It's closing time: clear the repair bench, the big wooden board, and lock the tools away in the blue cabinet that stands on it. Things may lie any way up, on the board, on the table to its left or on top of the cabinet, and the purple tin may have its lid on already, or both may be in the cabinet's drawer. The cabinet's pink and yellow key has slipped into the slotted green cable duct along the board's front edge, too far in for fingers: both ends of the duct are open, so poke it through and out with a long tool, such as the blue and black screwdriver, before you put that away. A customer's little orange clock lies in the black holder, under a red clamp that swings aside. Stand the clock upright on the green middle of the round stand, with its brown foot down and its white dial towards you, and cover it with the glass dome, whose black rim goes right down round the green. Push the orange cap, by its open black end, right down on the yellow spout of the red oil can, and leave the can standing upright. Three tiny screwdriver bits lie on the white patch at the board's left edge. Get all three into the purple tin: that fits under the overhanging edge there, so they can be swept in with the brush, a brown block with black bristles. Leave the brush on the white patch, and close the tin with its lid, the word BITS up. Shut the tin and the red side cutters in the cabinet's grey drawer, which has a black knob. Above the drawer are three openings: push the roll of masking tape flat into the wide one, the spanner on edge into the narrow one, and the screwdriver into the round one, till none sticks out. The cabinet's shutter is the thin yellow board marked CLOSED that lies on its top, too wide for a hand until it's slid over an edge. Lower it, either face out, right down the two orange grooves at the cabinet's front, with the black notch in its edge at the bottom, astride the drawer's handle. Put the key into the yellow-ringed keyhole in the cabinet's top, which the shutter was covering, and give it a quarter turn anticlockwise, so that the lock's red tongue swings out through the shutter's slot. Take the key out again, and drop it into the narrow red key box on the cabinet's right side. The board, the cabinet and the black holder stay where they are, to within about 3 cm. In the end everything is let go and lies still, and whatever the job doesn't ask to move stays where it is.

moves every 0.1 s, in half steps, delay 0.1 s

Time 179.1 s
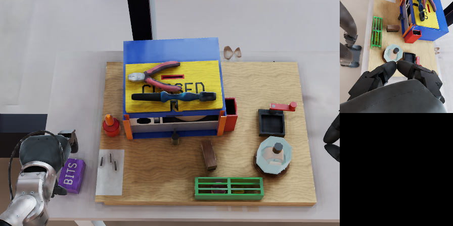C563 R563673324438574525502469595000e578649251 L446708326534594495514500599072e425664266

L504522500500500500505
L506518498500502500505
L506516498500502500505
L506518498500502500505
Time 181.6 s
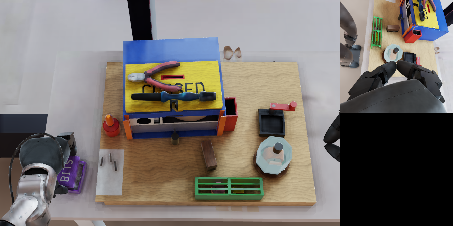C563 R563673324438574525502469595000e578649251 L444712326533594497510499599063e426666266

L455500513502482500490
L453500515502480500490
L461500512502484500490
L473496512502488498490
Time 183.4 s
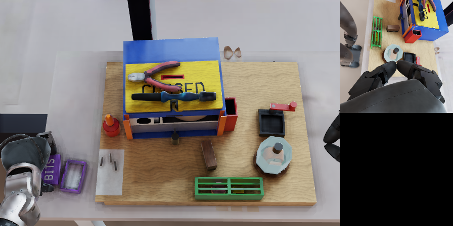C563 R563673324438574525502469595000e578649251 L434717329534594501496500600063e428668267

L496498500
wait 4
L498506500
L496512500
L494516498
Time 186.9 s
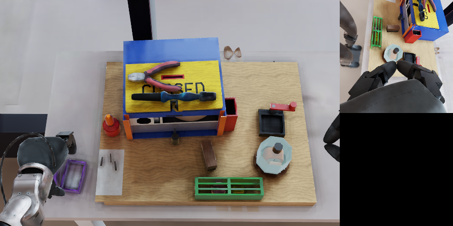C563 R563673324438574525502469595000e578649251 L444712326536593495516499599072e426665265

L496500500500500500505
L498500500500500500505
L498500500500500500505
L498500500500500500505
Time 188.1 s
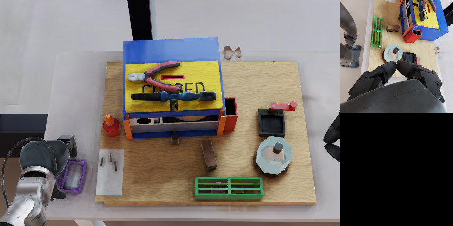C563 R563673324438574525502469595000e578649251 L444716326535594495515500599073e427667266

L506512502500500500505
L506506502500500500505
L506502502502502500505
L506502502502502498460
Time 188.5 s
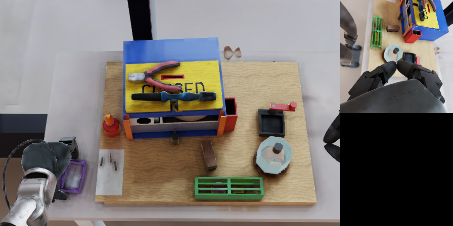C563 R563673324438574525502469595000e578649251 L444718326535594495515500599073e428668266

L506502500500502498460
L506502500500500498460
L506502500500500498460
L504502498500500498460
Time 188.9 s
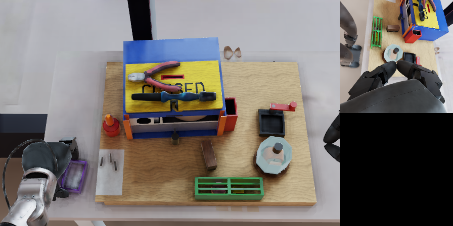C563 R563673324438574525502469595000e578649251 L444717326535594495515499599064e428668266

L504502498500502500460
L504502498
L504502498
L504502498
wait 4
L509500512500490500490
L517498521500482500490
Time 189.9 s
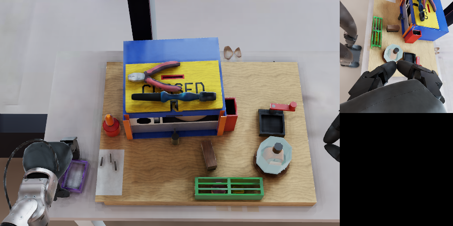C563 R563673324438574525502469595000e578649251 L445717326535594496515498599064e428669266

L513498519500482502490
L511498515500486502490
L511496515502488502490
L511496517502488502490
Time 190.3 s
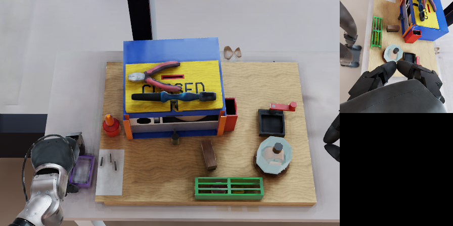C563 R563673324438574525502469595000e578649251 L448718329535594499507499600064e431671269

L511496513502490502490
L513496511502494502490
L512496507
L518496507
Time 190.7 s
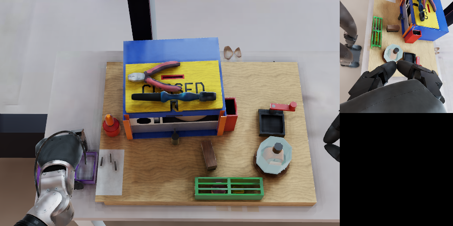C563 R563673324438574525502469595000e578649251 L450718331534594501501498600064e433673270

L520498505
L516498505
L510498503
L510498501
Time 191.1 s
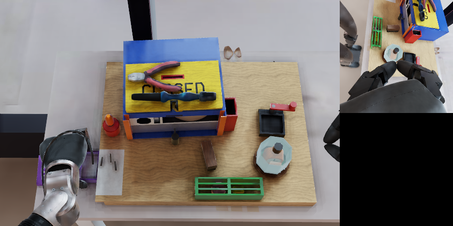C563 R563673324438574525502469595000e578649251 L452718331534594502501498600064e434673271

L508498502
L508496504
L506498504
L506498502
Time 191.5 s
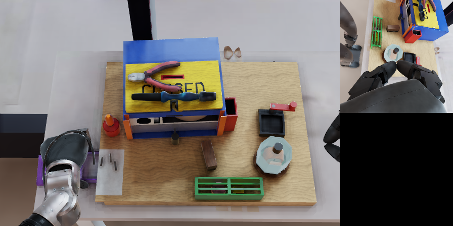C563 R563673324438574525502469595000e578649251 L452718331534594501501498600064e434673271

L504498502
L506498504
L508498504
L506500504
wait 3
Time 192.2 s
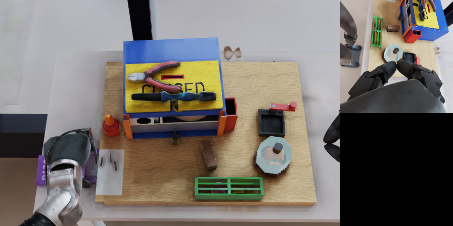C563 R563673324438574525502469595000e578649251 L453718331535594501502498600064e435674271

hold
L498500500500500500514
L498500500500500500514
L498500500500500500512
L498500500500498500508
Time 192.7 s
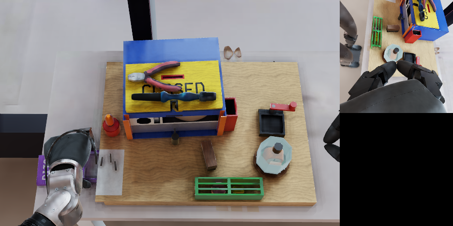C563 R563673324438574525502469595000e578649251 L454718331535594501502498600065e434674271

L496500500500498500507
L496500500500498500506
L496500500500498500506
L496500500500498500506
L490482499498500500506
L484464499500500500505
L501448490504510504505
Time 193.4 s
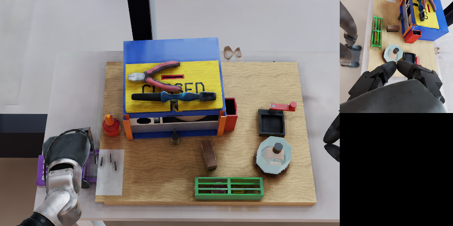C563 R563673324438574525502469595000e578649251 L453717331534594500502499600067e434673271

L519440483508520508505
L549452475515540515505
L568464472519554521505
L583476475521564523505
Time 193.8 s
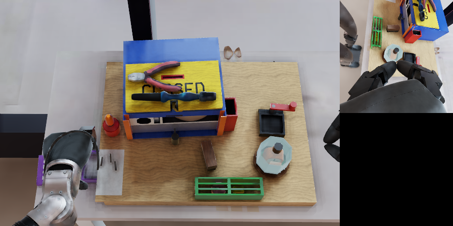C563 R563673324438574525502469595000e578649251 L457709328530595500517495598067e430669270

L585476481522566525505
L578478491519560523492
L566482494517552521492
L560486496515546519476
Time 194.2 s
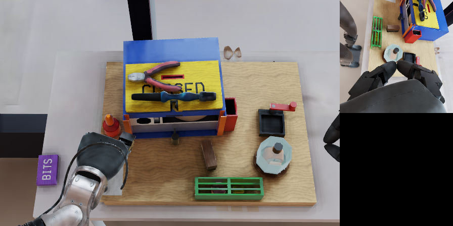C563 R563673324438574525502469595000e578649251 L471705325518598501552490585067e430668272

L556486499515544517479
L562484504517548517480
L568486506517554521489
L577484513517560523495
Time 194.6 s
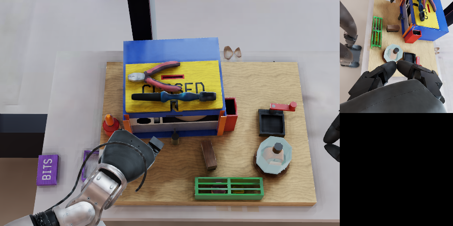C563 R563673324438574525502469595000e578649251 L481702325509599506574489566044e433667278

L579484519520562525500
L580484533520564525500
L577488544518564527500
L546492533511540517500
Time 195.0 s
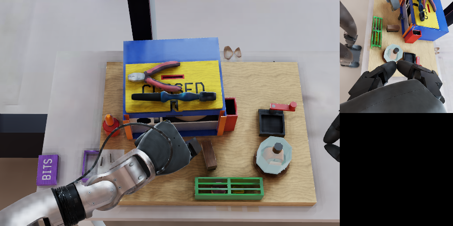C563 R563673324438574525502469595000e578649251 L496699329500599516594495533042e440664287

L515500515505518510500
hold
L502494504
L502492506
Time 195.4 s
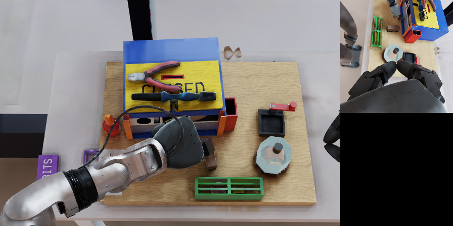C563 R563673324438574525502469595000e578649251 L500700332495598518598501520042e445662291

L502492506
L502492506
L502494504
L502494504
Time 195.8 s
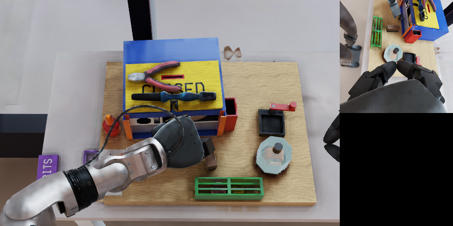C563 R563673324438574525502469595000e578649251 L500699332496598519598500520042e445662292

L500496502
hold
hold
hold
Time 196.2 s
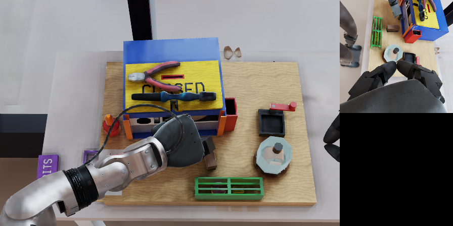C563 R563673324438574525502469595000e578649251 L500699332496598520598500520042e446661292

hold
L526492498
L554484497500498500500
L564498498
L552516503500492500500
L536526504500494502500
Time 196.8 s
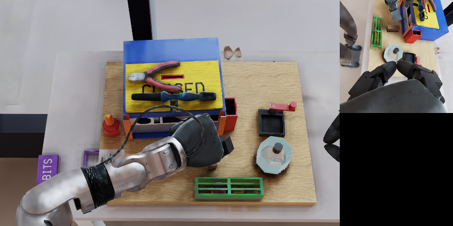C563 R563673324438574525502469595000e578649251 L510697331498598520598499519042e451663294

L524530503
L514532503
L510530501
L506528500
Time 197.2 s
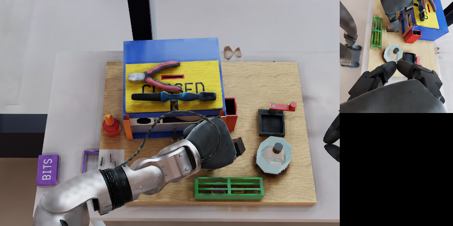C563 R563673324438574525502469595000e578649251 L515701332497598520598499521042e457665294

L504520498
L502518498
L502520496
L500524498
